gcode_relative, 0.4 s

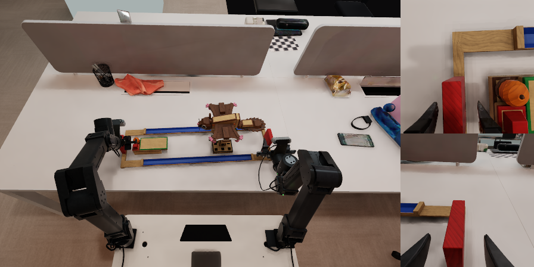R 409 -309 63, 98 6 -17, 6 -100 0, 53. L 381 379 62, 47 3 -88, 7 -100 0, 43. Camera -93 41 915, 53 -2 -85, 0 -100 2

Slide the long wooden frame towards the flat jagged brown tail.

T1 G91 G1 X0.3 Y0.1 Z-0.2 A0.0 B0.0 C0.0 S53.3
T2 G91 G1 X0.7 Y1.2 Z1.5 A0.1 B-0.1 C0.3 S42.3
